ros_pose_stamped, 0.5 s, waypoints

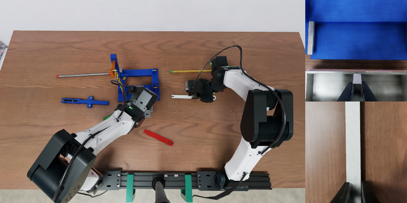R 369 -170 17, 2 43 -90, 100 -3 1, 13. L 308 91 46, 49 4 -87, 6 -100 -1, 8. Camera 60 34 796, 34 -1 -94, 0 -100 1
right_pose: {position: {x: 0.3685, y: -0.1704, z: 0.0174}, orientation: {x: -0.699, y: -0.681, z: -0.158, w: 0.151}}
right_gripper: {position: 0.0135}
left_pose: {position: {x: 0.3083, y: 0.0907, z: 0.0457}, orientation: {x: -0.967, y: -0.026, z: -0.253, w: 0.013}}
left_gripper: {position: 0.0078}

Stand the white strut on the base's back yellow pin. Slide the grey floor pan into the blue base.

right_pose: {position: {x: 0.3685, y: -0.1704, z: 0.0174}, orientation: {x: -0.698, y: -0.681, z: -0.159, w: 0.150}}
right_gripper: {position: 0.0000}
left_pose: {position: {x: 0.3142, y: 0.0888, z: 0.0495}, orientation: {x: -0.965, y: -0.030, z: -0.259, w: 0.008}}
left_gripper: {position: 0.0000}
